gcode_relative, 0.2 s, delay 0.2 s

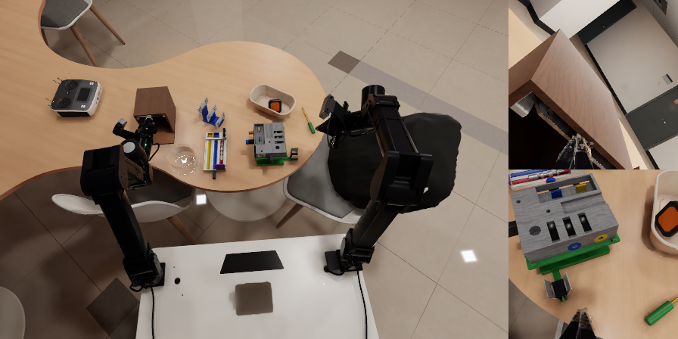R 395 -252 170, 32 70 -64, 91 -42 0, 0. L 526 337 116, 100 -7 1, -5 -61 79, 0. Camera -139 -7 927, 47 -2 -88, -7 -100 -1

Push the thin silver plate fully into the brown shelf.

T2 G91 G1 X-21.4 Y0.7 Z-0.8 A-0.1 B0.6 C0.2 S0.0
